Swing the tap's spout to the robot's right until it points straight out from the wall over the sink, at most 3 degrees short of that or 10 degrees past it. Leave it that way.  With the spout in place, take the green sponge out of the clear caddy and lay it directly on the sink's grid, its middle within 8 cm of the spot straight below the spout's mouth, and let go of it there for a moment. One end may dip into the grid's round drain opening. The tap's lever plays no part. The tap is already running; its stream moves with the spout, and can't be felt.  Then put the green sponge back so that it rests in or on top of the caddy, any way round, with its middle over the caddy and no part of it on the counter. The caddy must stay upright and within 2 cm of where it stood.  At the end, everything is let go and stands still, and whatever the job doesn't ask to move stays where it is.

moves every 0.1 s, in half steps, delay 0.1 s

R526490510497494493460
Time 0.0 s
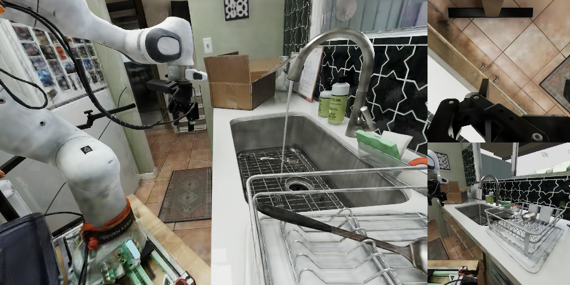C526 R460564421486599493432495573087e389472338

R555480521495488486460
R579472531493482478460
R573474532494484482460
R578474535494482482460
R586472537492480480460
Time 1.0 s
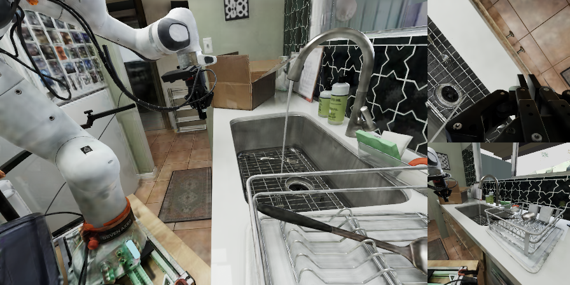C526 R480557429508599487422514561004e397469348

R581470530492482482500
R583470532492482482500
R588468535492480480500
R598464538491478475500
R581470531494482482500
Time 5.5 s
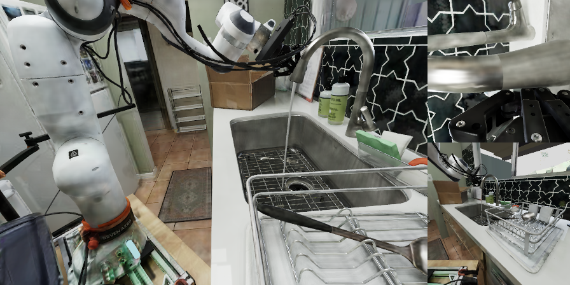C526 R574530436577564494436577505000e430472371

R486496464
R486496464
R487496470
R487494476
R488494481
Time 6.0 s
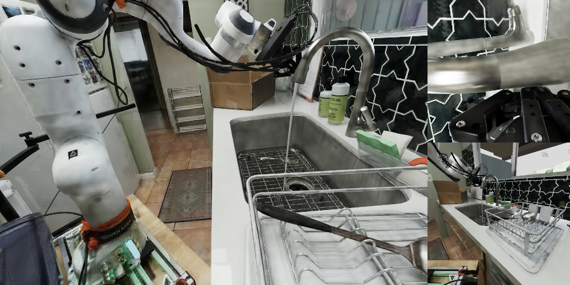C526 R573530432577564494436577505000e429472369

R490494483
R491494486
R491494486
R491494486
R494496490
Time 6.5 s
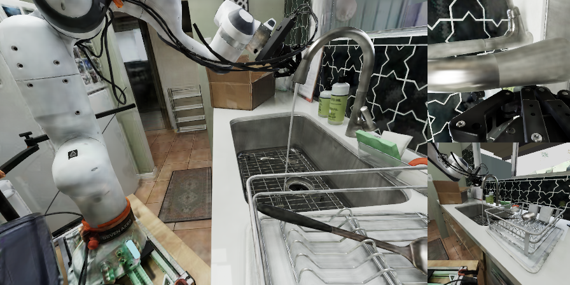C526 R573530431577564494436577504000e428471369

R495498495
hold
hold
hold
R503502503
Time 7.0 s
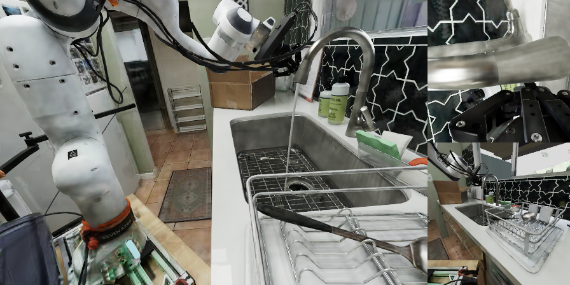C526 R572529430576564495436577504000e427471368

R503502503
R503500503
R503500503
R503500503
R503500503
R503500503
R503500503
R503500503
R503500503
R503500503
R503500503
R503500503
R503498503
R503498503
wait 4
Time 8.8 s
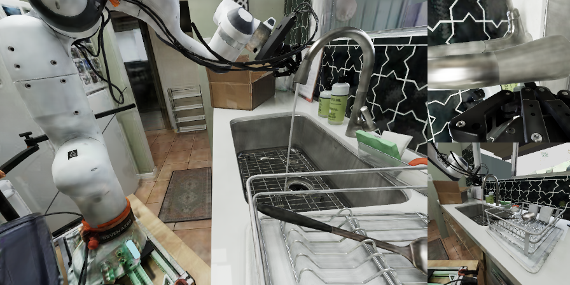C526 R572529430576564495436577504000e426471367

hold
R466472504
R432444509
R402424495500500502540
R378414475499502504540
R396446436496498509540
R422482405495496513530
R450514392494494515521
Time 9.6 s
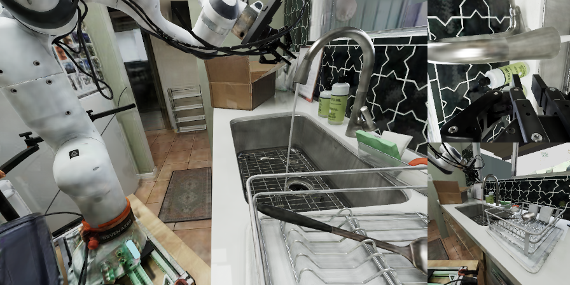C526 R561516430576565497435576504024e417469363

R471534386496494516512
R482540395498494516500
R486540404499492512500
R491538409499490512500
R494540414499490512500
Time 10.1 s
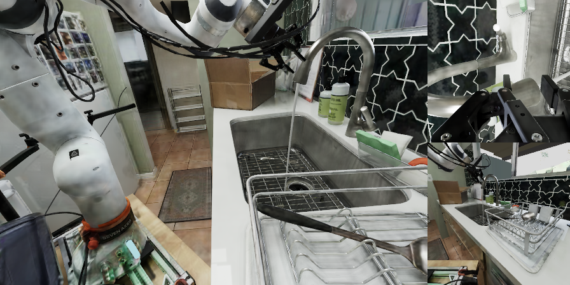C526 R560520410570572497428570500041e411468356

R495538419501490513500
R503542425501490513500
R511546429501488513500
R518548434501488513500
R530554443501490513500
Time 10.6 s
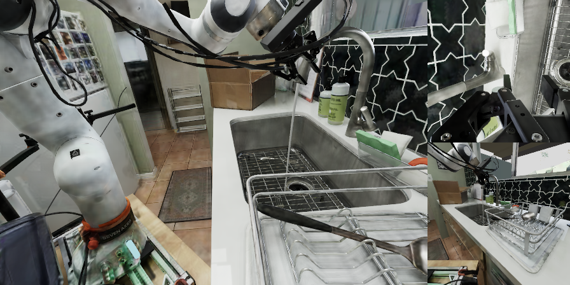C526 R563527391563578500422563495041e413468353

R543558450501490513500
R551558459499490512500
R562558465498490510500
R571558469498492510500
R574556474498492510500
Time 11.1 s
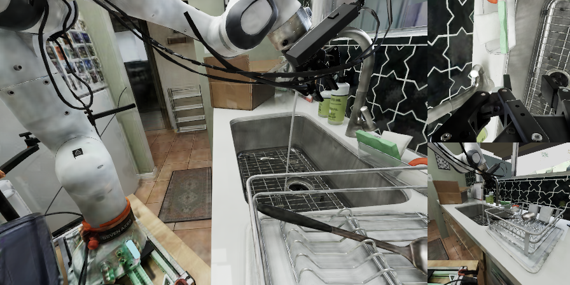C526 R571538381556583504418556491041e421469356

R578556473498492510500
R580556474495492511500
R574554474495494511500
R556542480496496509500
R546536480496496509500
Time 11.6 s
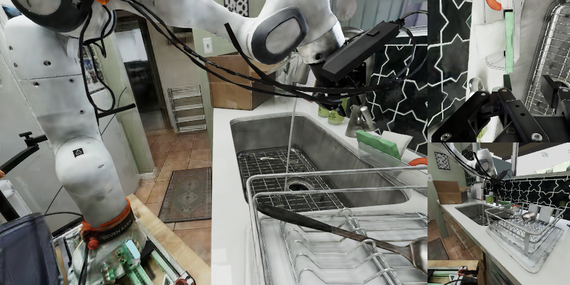C526 R583547377552585506416552487041e433472363

R538530480498496510500
R531524481498496510500
R527522482498498510500
R522520487500498510500
R516518492500498508500
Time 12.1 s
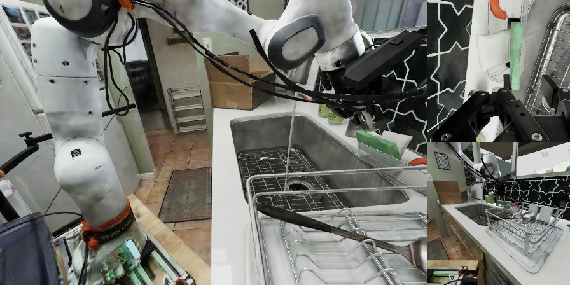C526 R590552373549587506415549484041e442476368

R514516493500498508500
R512516495500498508500
R510516494500498508500
R510514494503498507500
R505510495503500507500
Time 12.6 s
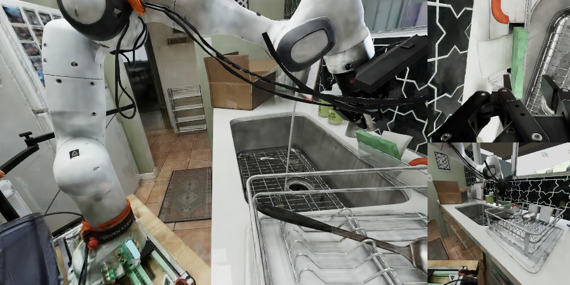C526 R593555372547588506414547482041e446478369

R501506496503500507500
R496504499
R494502501
R493504503
R493504503
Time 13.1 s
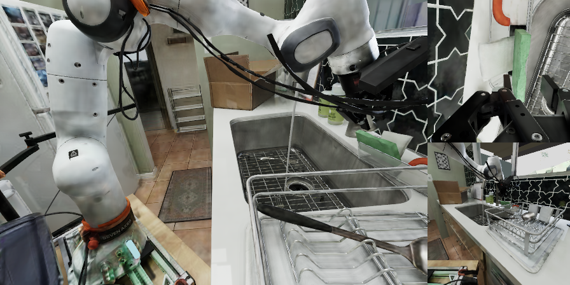C526 R594556371546588506413547482041e447479370

R494502501
hold
hold
hold
hold
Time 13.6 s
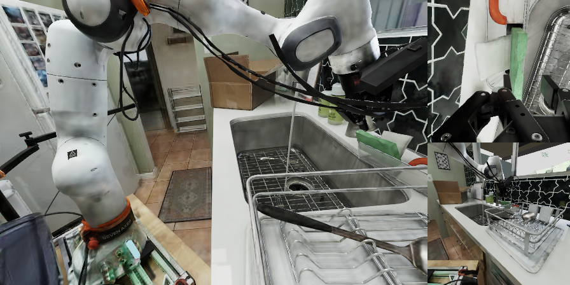C526 R594556371545589507412545482041e448479369

hold
R511526505500502498500
R521546507501504496500
R523550506
R530554503497502495500
R533548500497502493500
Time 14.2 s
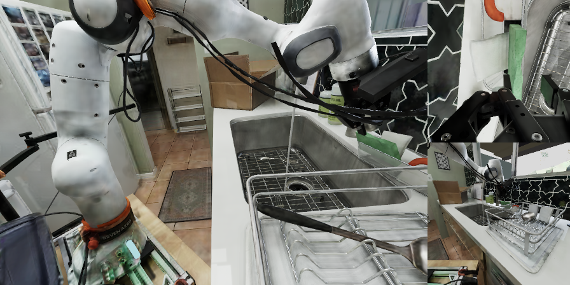C526 R595562373544590507412544484041e450481370

R533538500497500493500
R527524498497500493500
R525518498497500493500
R523512497497500493500
R523512497497500493500
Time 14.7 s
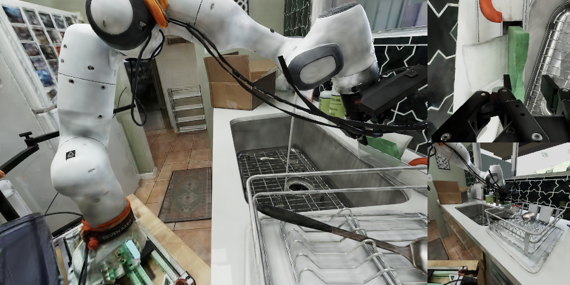C526 R598568373544590507412544484041e454484372

R523514497497500493500
R523514499497500493500
R523516499497500493500
R521514499497500493500
R519508498497500493500
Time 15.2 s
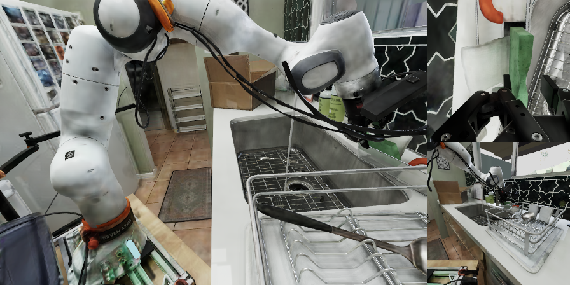C526 R599572374544590507412544484041e456486373

R515502497497500493500
R513498497499500494500
R513496497499500494500
R511496496499498494500
R509498496
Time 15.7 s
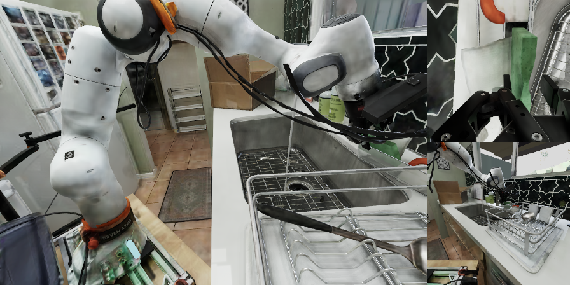C526 R601572373545589507412545484041e457487373

R504500499
hold
hold
hold
hold
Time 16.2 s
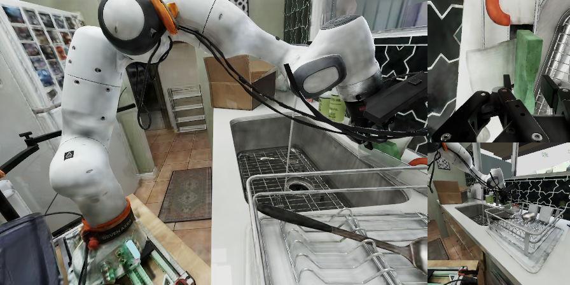C526 R602572373546588507413547484041e458487373

hold
R498500500500500500460
R498500500500502500460
R498500500500502500461
R498500500500502502471
R498500500500500502480
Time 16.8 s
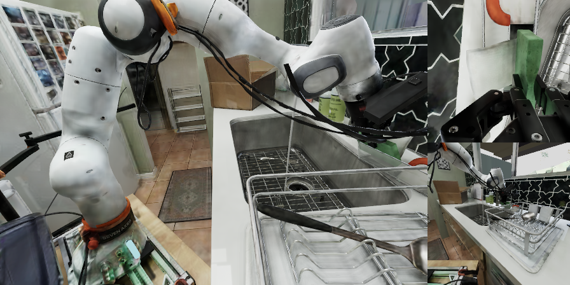C526 R602572373546588507413547484010e458487373

R498500500500500502489
R498500500500500502493
R498500500500500502493
R498500500500500502493
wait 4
R490460498
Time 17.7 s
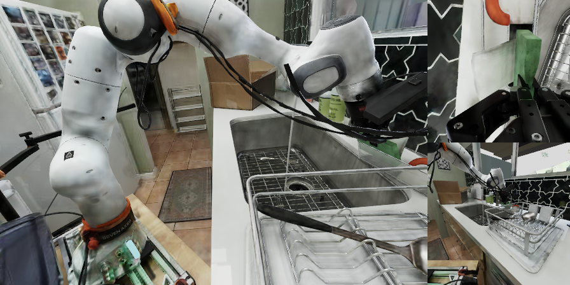C526 R602572373546589507413547484006e457486372

R484422496
R468388497
R451370501
R423400511501504502493
R401440518501506504493
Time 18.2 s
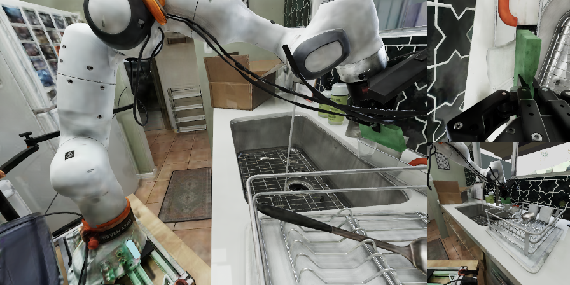C526 R600558373546589506413546483006e453483371

R386480522500506508493
R405502521503504507493
R404516523503504507493
R402522522503506507493
R396526525501506506493
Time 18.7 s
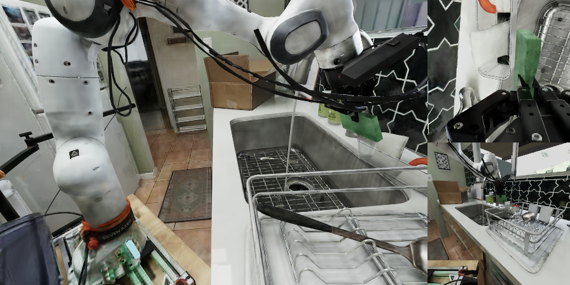C526 R586554376542590505411543484006e441476367

R412518522
R417524530503504503493
R420532535504504501493
R417542540504506501493
R434534536
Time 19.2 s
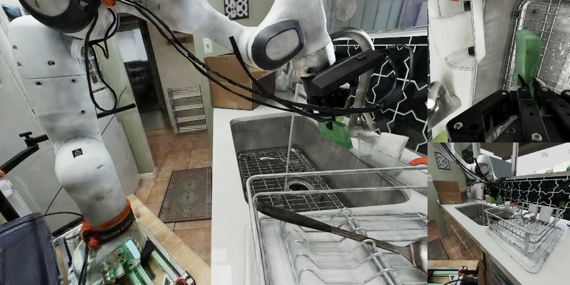C526 R572560380537593503408537487006e433472364

R439540541502504499493
R444548544502504500493
R445558551
R457546543502502499493
R463552545502502499493
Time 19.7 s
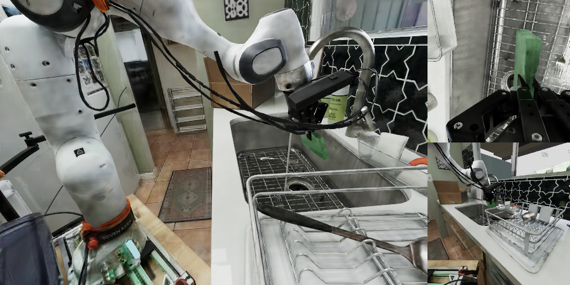C526 R562570387533594502406533489006e430471363

R469556544502504499493
R470568548502504500493
R480556542
R483562545502504499493
R485566548502504499493
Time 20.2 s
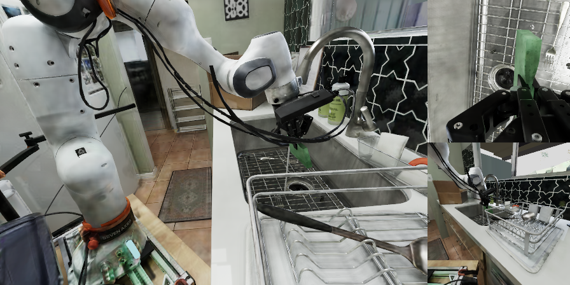C526 R555581393529596502405530490006e431472366

R479576553502504500493
R485562546
R485564548504506501493
R484568552504506501493
R481574555504506501493
